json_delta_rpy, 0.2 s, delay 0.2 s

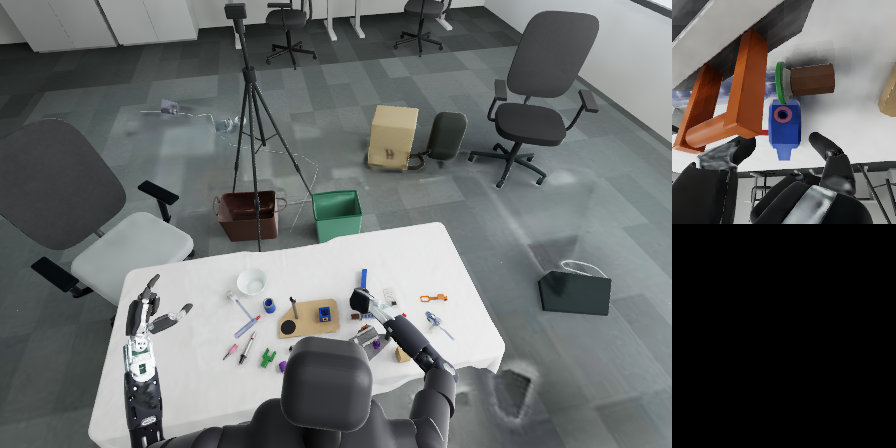R 483 -155 44, 64 -12 -76, 18 98 -1, 50, tips 17 6 127, 21 83 147, 6 38 86, -11 34 83, -29 33 81. L 393 407 359, 83 -54 -11, 51 68 53, 97, tips -35 -23 121, -43 99 140, -11 34 84, 6 36 82, 22 39 80. Camera -67 -34 1186, 63 -3 -78, -5 -100 0

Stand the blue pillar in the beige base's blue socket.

{"right": {"position": {"x": -0.1, "y": -0.1, "z": -0.4}, "rotation": {"roll": 0.0, "pitch": 0.1, "yaw": 0.0}, "grip": 0.03, "thumb": {"thumb_x": -0.3, "thumb_y": 9.3, "thumb_z": 0.7}, "index": {"index_x": -0.3, "index_y": -9.3, "index_z": -0.6}}}
